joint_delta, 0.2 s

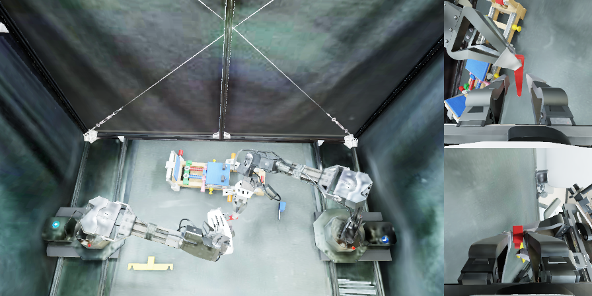R joints -30 17 6 51 85 153, 41 -49 170, -76 21 -61, -59 17 79, 13. L joints -13 22 -6 40 75 140, 27 -23 163, 59 -19 -78, -79 -32 -52, 24. Camera -215 28 1236, 44 -2 -90, 1 -100 3

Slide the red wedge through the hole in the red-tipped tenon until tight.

R500500500500500500487 L496497497498507501501
